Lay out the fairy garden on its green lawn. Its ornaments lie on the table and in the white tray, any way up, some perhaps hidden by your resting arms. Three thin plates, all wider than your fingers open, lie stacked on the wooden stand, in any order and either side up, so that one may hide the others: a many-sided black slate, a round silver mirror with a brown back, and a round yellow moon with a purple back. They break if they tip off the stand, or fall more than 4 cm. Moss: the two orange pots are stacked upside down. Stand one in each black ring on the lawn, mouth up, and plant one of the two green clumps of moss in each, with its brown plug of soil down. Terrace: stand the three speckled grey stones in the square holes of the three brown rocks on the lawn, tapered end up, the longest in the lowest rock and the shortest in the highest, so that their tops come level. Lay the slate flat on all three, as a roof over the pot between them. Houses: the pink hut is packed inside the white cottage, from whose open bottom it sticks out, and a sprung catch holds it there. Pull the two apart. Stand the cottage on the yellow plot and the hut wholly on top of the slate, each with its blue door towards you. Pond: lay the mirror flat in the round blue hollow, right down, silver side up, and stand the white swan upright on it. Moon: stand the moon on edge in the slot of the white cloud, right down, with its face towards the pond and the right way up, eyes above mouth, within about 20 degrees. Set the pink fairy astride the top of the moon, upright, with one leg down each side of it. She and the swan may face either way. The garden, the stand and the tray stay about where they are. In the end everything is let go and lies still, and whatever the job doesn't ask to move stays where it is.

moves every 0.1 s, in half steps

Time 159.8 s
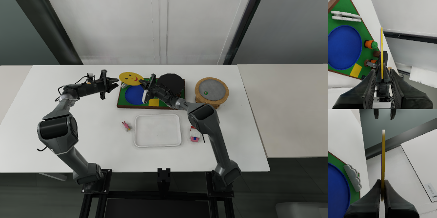C559 R465688409421502561524409533004 L438676398568541560524409534024

R504496502 L503496510
R504496502 L503496510
R504498504 L501496506
L500498504
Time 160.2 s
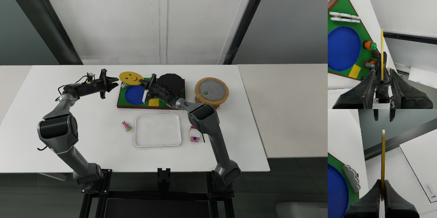C559 R465688409420500561525409533004 L437676399568540561523409534024

hold
hold
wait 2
L515508511500502502500
L526514522
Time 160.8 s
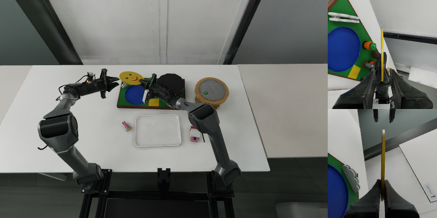C559 R465688409420500560525409533004 L438676400569540561523409533024

L524514520
L522514518
L518512519
L516510519498500502500
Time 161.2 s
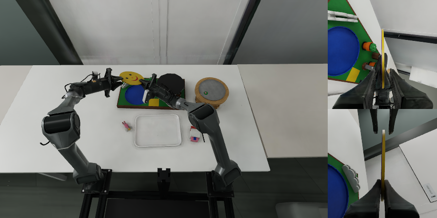C559 R465688409420500560525409533004 L442679403569540560524409533024

L513508513
L513508509
L511508509
L513510509
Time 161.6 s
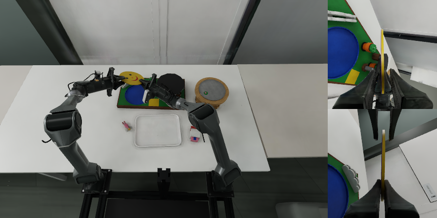C559 R465688409420500560525409533004 L444680405569541560525409533024

L513508511
L511506509
L506504505
L502502502
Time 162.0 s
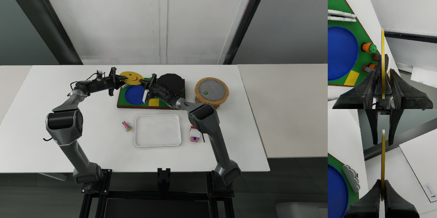C559 R465688409420500560525409533004 L446681406569541560525409534024

hold
hold
L500500500500500500476
L500500500500500500476
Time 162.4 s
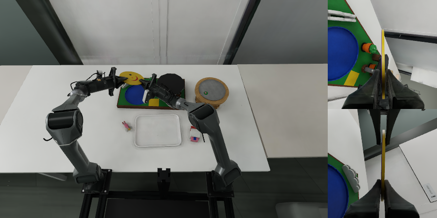C559 R465688409420500560525409533004 L446681406569541560525409534008

L500500500500500500490
hold
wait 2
R500500498500500500514
R500500498500500500514
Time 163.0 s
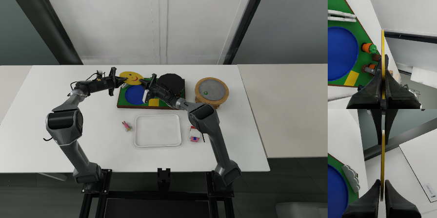C559 R465688409420499560526409533011 L446681407568541560525409534004

R509500491500500498510
R521504486
R540506472
R557508463500502496500
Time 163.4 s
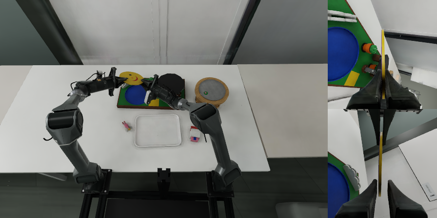C559 R468687407420499560526409533017 L446681407568542560525409534005

R567508462497506490540 L500498502504504504496
R571504466495510486540 L498498504509506509496
R576504471490516481540 L495500508520512518496
R578506477488520477540 L493502513526516524496
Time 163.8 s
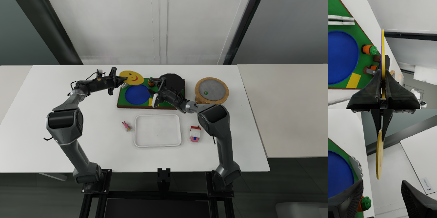C559 R480686401423506564522408534071 L446681408568542560531409528005

R585510481486524473536 L489504515531520529496
R591514484483526471520 L489504515531522531496
R595516484483526471506 L487502515533522533496
R597516484481526472500 L485502515533524533496
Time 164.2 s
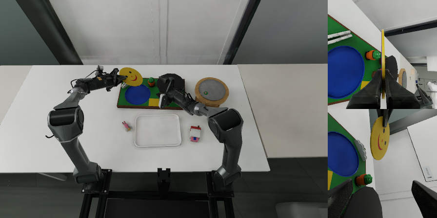C559 R492685398432518571514408537099 L445682410568543560546412510005

R569516488486520481500 L489500509522518522496
R569518486486520481500 L489500509522516522496
R577518483486522479500 L489500509524518524496
R565518484486518481500 L491500509520514520496
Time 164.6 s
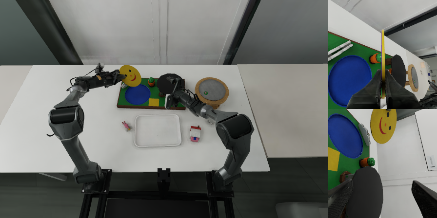C559 R505685396444530577508409541099 L444682412568544559559420492005

R571518484484520481500 L491500509522516522496
R581518481484522481500 L489502511524518524496
R569518482486518483500 L489502509520514520496
R575518481484520483500 L489502509522514522496
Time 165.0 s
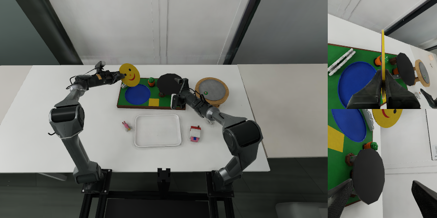C559 R515685394454538580504411544099 L443683414567545558567429478005

R580518479482522481500 L487500511524516524496
R569518480485518485500 L489500509522514520496
R574520477483520485500 L487500511522516522496
R580522475481522484500 L487500511524518524496
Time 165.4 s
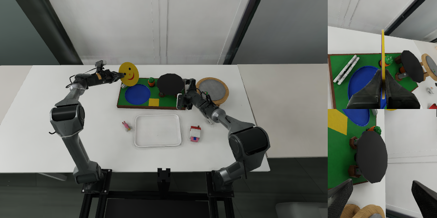C559 R525684392464544582503413549099 L442683416567546559572439466005

R568522478483518485500 L489500509520514520496
R572522478481520486500 L487502509522516522496
R580522475479522486500 L487502511524516526496
R568522476481518488500 L487500509520514520496
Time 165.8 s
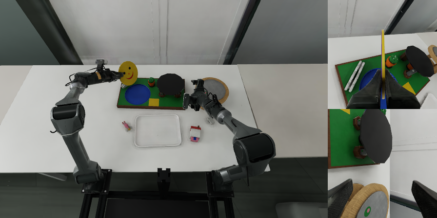C559 R536685390477552582502416554099 L440684417566547559575454452005

R572524474479520488500 L487500509522514522496
R580526471477522486500 L485500511526516524496
R564524474481518488500 L489502509520514520496
R568524474479520490500 L487502511522516522496
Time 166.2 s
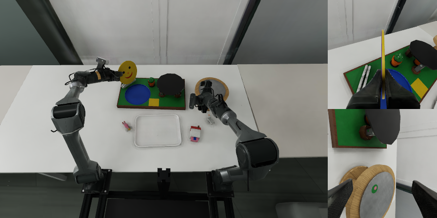C559 R549686387490561578504421562099 L439684419565548559575472440005

R572522474477522492500 L485502513524516526496
R558518479481516492500 L489500509520514520496
R554518479479516494500 L489502509518512519496
R550518480479516494500 L487502509518512517496
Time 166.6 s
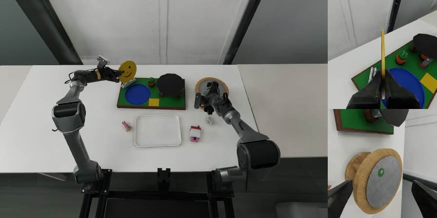C559 R558688385500568573506427568099 L438685421565548559572487432005

R550520478480516496500 L487504509518512517496
R536518481484512495500 L488502505511508513496
R529518483486508497500 L490504503507506509496
R525520486486508497500 L490506503505504506496
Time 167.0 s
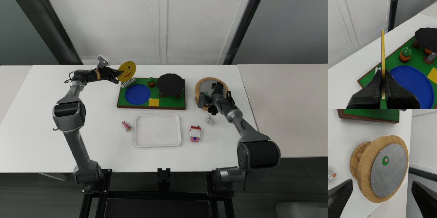C559 R564689383506572569509431572099 L437686422564549559569497428005

R525520486486508497500 L490508503
R521522486486508497500 L490510503502502504496
R521524486486506499500 L492506503
R519526486486506499500 L492504503
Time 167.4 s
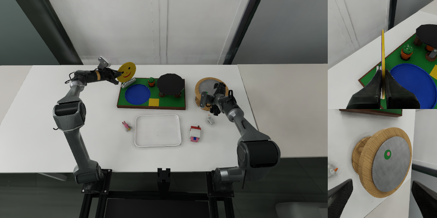C559 R567690382509575566511434574099 L437688423564549559568498427005

R519526486486506497500 L492504503502502502496
R515524487486506499500 L490504503
R511520487488504499500 L492502503
R507516489492504499500 L494498501
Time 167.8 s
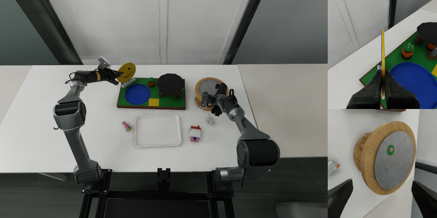C559 R569691382511577563513436576099 L436689423564550559568500427005

R503516490492502499500 L494496501
R503516490492502501500 L494496501
R503516490492500499500 L496496498
R501516490492500499500 L496498498
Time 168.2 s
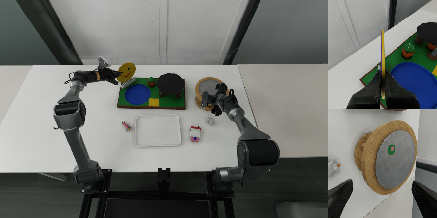C559 R570692381511577562513437576099 L436689423564550559568500427005

R501514492494500501500
R501510494
R500506496
R500506496
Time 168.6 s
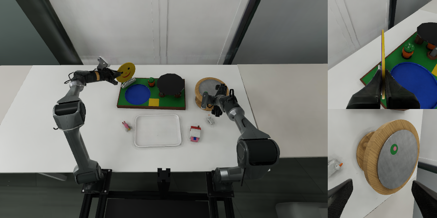C559 R570693381511578561513438577099 L435689423564549559568500427005

R500504496
R500504498
hold
hold
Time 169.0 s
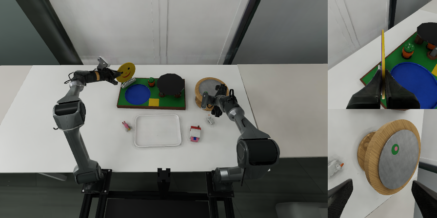C559 R570693380511579561513438578099 L435689423564549559568500427005

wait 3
L498502502
L496506504
L495510506498500500496
L495514506
L496516504
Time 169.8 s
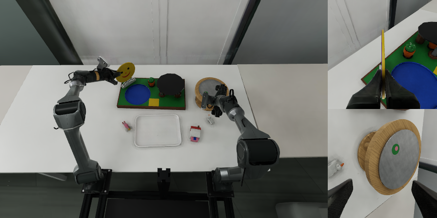C559 R570693380511579561513438578099 L435689424564549559568500426005

L496518504
L498520502498500500496
L498520502
L498514502
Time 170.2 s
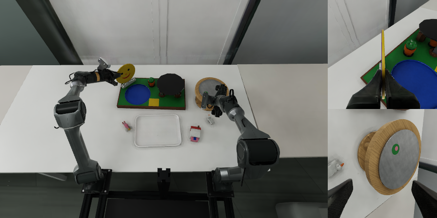C559 R570693380511579561513438578099 L434692424564550558567499426005

L498516502
L500518502
L500518502
L500522500
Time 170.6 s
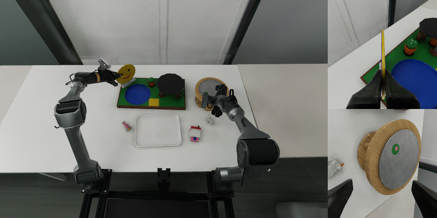C559 R570693380511579561513438578099 L434693424564550558567500426005

L498526500
L498524500
L498526500
L498526500
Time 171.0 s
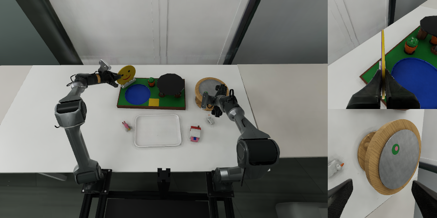C559 R570693380511579561513438578099 L434696424565550558567500426005

L498524500
L498520500
L500514500
L500512500
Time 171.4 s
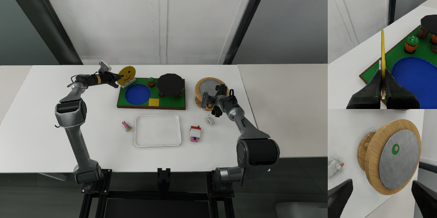C559 R570693380511579561513438578099 L434697424565550558567500426005

L500512500
L500512500
L500510500
L500506500
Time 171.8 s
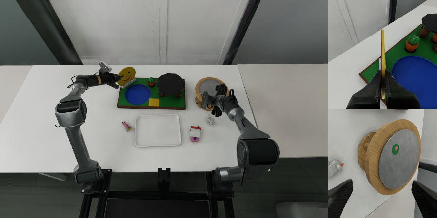C559 R570693380511579561513438578099 L434698424564550558568499426005

hold
hold
hold
R503520516 L502502500500500502514
R507538530 L502502500500500502514
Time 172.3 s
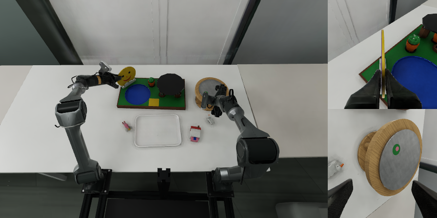C559 R570694381511579560513439578099 L434698424564550558568499427007

R508550541 L498500498500500502510
R508552545 L496498496
R508544541 L487488487
R505536540 L480480478
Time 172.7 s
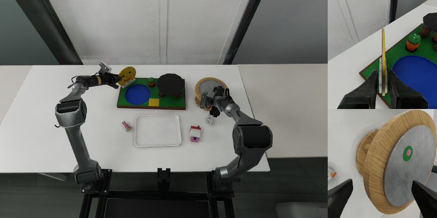C559 R571706387510580559514440579099 L433699424563551559569499427017

R505526530 L479462466503502506513
R502520522504500500500 L484448459505504514513
R501520512 L513438461508508525507
R500528504 L537434463511508533500
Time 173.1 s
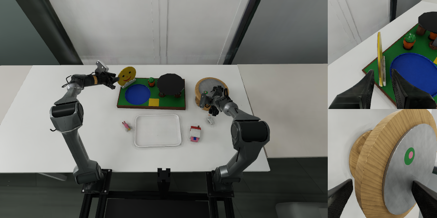C559 R571708391510578562514437577099 L432691418560554559567507426029

R496530496 L556440469515508539500
R489532487494496499500 L568446472518508541500
R488532483492496499500 L546462480513504531500
R480532476490494499500 L547466482515504531500
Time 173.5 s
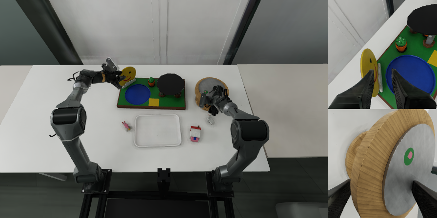C559 R571708392510576564515435575099 L443683414552560561559526424029

R469532469490492499500 L550466480519504532500
R469534467490490497500 L537472485516502527500
R462532461490488495500 L549472482518506527500
R458532457490486495500 L557472481521506530500
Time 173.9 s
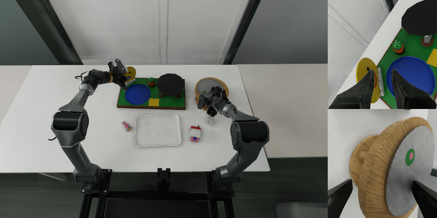C559 R568708390508576565514435575100 L450680412547561564553539424029

R464532461488488495500 L543478484518504525500
R464532461488488495500 L553478481520506524500
R460532457490486495500 L559480481525508528500
R464532461490488495500 L543482486522506522500
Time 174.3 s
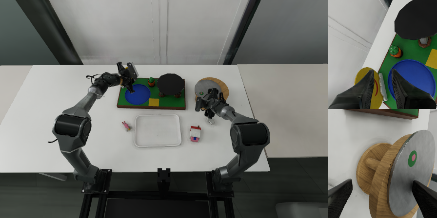C559 R563708387505576565510435575100 L462678408540561569540556427029

R464532461490488495500 L553484483524510522500
R462530459490488495500 L559488483526512524500
R466530461490488495500 L547488486524508520500
R471526462490490495500 L557490483526512518500
